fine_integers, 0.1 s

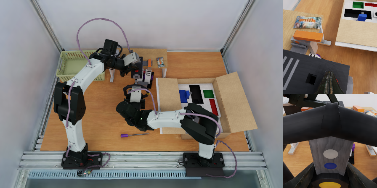R 309 38 169, 97 -2 -23, -2 -100 0, 36. L 429 33 210, 20 -80 -57, -98 -22 -3, 0. Camera -167 3 961, 50 0 -86, 0 -100 0
30877,3752,16923,24558,-325,19412,3596,42857,3347,21043,18434,-15067,9929,0

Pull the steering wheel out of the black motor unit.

30892,3622,16788,24402,-354,19362,2052,42578,3918,19666,18964,-14895,9236,0
